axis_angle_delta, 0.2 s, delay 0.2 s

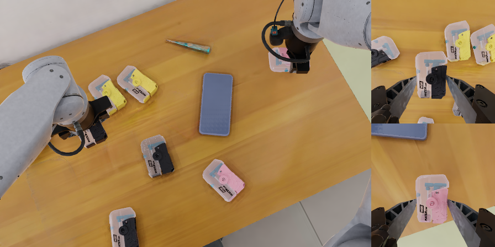R 419 -427 65, 0 0 -100, 91 -41 0, 58. L 454 74 67, 0 0 -100, 6 -100 0, 58. Camera 143 -25 987, 24 -11 -96, -41 -91 0

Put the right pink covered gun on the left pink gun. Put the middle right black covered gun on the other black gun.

right position: -0.8 1.3 1.9; rotation: 0.68 -0.60 -0.43 0.5; gripper: 1.7
left position: -1.4 0.1 1.7; rotation: -0.56 -0.45 -0.70 0.5; gripper: 1.6
